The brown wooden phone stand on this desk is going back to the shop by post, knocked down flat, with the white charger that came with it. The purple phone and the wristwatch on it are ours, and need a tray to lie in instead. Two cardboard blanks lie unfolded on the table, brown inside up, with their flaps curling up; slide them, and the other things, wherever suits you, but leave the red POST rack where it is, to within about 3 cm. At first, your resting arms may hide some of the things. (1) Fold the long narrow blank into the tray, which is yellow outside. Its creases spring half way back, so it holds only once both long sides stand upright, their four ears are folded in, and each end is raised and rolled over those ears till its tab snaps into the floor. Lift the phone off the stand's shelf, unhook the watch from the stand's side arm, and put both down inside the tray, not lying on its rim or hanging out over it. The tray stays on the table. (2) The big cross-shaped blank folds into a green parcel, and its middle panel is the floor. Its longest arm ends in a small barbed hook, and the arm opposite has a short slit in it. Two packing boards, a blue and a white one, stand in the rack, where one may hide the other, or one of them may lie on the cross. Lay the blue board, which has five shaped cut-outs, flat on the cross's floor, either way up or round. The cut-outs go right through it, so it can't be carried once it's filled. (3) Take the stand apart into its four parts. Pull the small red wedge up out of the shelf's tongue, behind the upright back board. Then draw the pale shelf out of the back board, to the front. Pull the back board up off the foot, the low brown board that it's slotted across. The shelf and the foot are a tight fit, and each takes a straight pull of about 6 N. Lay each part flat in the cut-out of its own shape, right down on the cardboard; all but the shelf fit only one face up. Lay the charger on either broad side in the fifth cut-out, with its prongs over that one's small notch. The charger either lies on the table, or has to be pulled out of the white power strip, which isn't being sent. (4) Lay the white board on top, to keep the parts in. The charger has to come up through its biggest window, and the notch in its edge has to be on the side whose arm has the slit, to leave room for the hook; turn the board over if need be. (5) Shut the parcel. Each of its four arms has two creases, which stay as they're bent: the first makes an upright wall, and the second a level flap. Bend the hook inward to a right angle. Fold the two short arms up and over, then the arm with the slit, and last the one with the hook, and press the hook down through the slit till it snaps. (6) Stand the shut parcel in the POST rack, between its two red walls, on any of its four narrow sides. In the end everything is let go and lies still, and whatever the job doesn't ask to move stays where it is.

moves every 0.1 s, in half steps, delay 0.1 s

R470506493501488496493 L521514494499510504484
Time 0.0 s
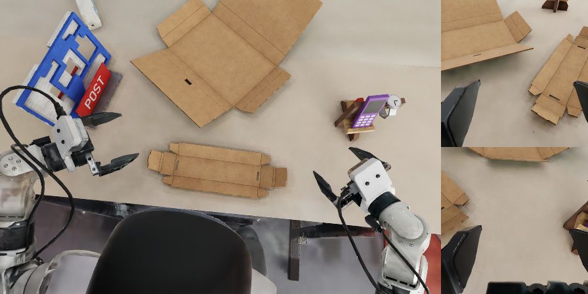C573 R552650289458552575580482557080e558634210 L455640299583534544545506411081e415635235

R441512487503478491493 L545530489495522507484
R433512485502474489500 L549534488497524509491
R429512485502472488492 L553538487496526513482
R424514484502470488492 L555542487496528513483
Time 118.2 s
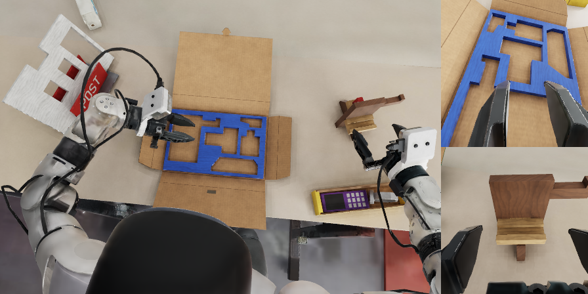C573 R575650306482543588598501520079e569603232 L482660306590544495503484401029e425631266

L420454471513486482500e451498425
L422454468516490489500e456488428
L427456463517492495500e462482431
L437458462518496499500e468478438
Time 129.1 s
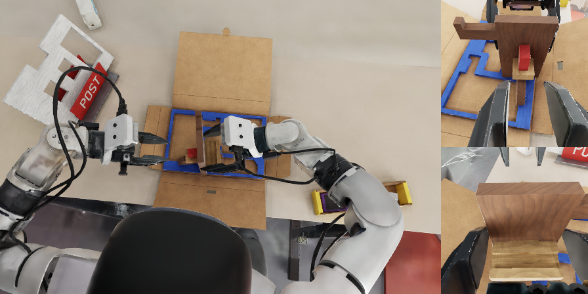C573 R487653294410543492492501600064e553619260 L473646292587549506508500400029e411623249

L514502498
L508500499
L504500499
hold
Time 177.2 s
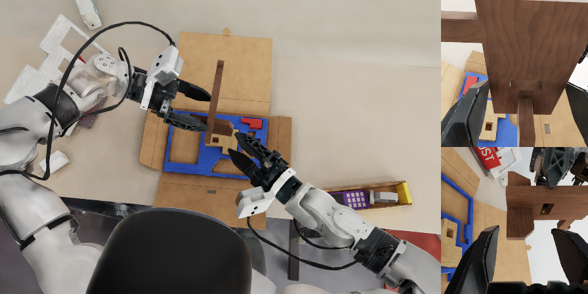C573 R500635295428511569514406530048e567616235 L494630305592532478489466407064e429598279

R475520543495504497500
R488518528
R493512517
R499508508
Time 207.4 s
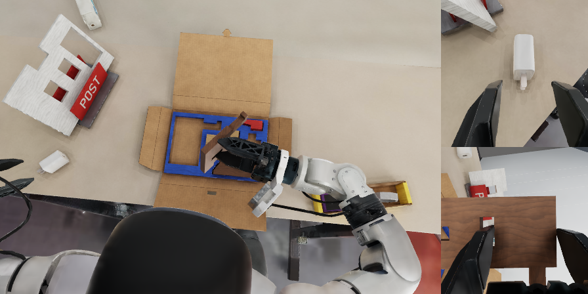C573 R495633291405498531506401510055e562626243 L399659286561564547562499421042e408616242

R484516515470510489490
R484516515472510488490
R484518515470512489490
R484518515472512488490
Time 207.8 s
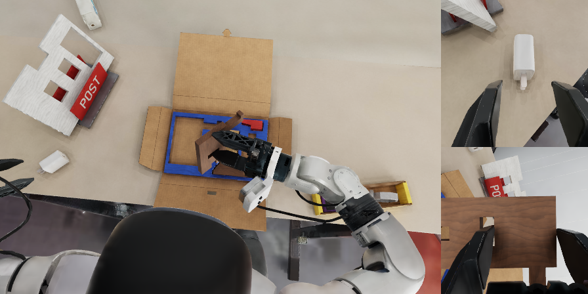C573 R493636294408510537500404527055e562625243 L399659286561564547562499421042e408616242

R484518515472510488490
R484518515472510488490
R482518513470510489490
R482518511470510489490
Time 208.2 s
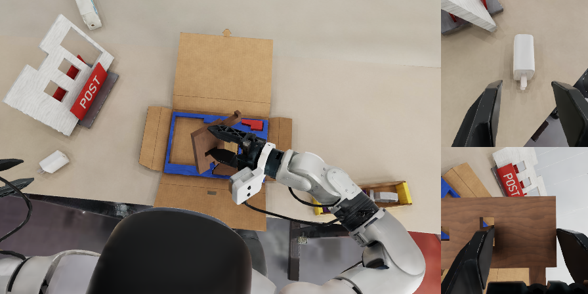C573 R491640297412524541496410543055e562624245 L399659286561564547562499421042e408616242

R482518511471510486490
R482520511471510486490
R484520513471510486490
R484520513470510489490
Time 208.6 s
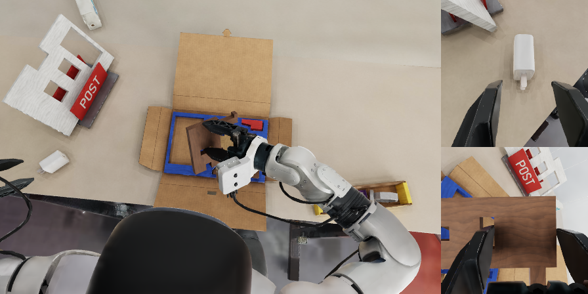C573 R488643299417538542493419559055e560624248 L399659286561564547562499421042e408616242

R484520513471510486490
R484520511471510486490
R486520510471510486490
R486520512471510486490
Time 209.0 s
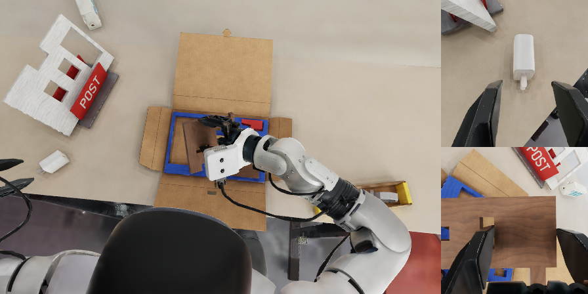C573 R486647302424551540492431572055e557623253 L399659286561564547562499421042e408616242

R486518512471510486490
R488520516471512486490e467504532
R488520516471512486490e467502532
R489516518473512486490
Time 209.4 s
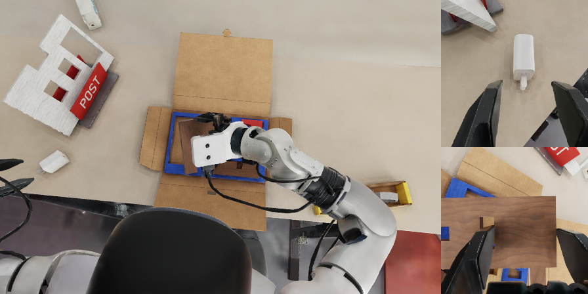C573 R484651303430563534493447584055e552623259 L399659286561564547562499421042e408616242

R491514522473512486490
R490518516471512486490
R490520516471512486490
R491518518471512484490
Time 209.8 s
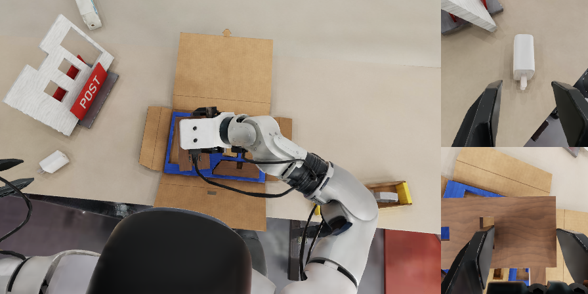C573 R482654306437573527496462592055e546622264 L399659286561564547562499421042e408616242

R489518518471512484490
R489522520467514483490
R487526520463516482490
R489528520465514481490
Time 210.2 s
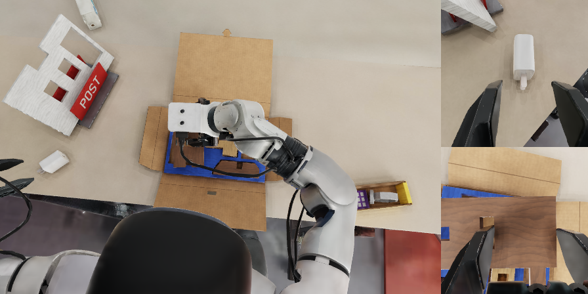C573 R479658309446582516500481598055e537619269 L399659286561564547562499421042e408616242

R495526519471512484490
R502516514482508489490
R500512510489504492490
R497510509493502493490
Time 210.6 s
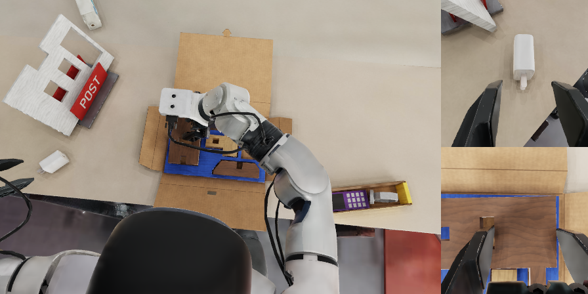C573 R478662312453588506508498600055e527617272 L399659286561564547562499421042e408616242

R495506507495500495490
R499506506
R499508504
R496510503503496495490
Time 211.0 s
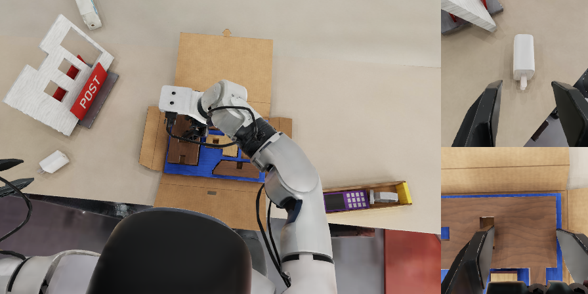C573 R477664312454589502510502599055e524617273 L399659286561564547562499421042e408616242

R498514502503498495490
R498512502
R498506502
R498500500501496496490
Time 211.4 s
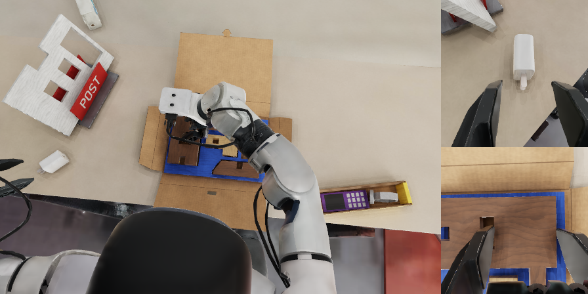C573 R477666312454589502510503599055e523618273 L399659286561564547562499421042e408616242

R498498500501496496490
R498498500503496495490
R498496502
R498496500
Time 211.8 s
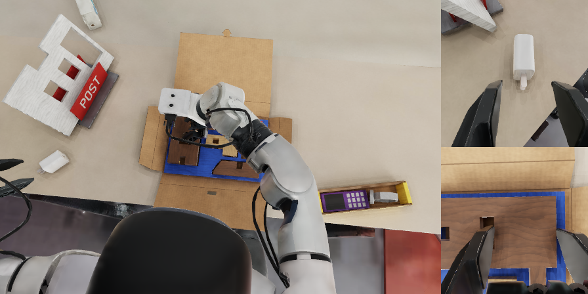C573 R477667312455589502509502600055e522618273 L399659286561564547562499421042e408616242

hold
hold
hold
hold
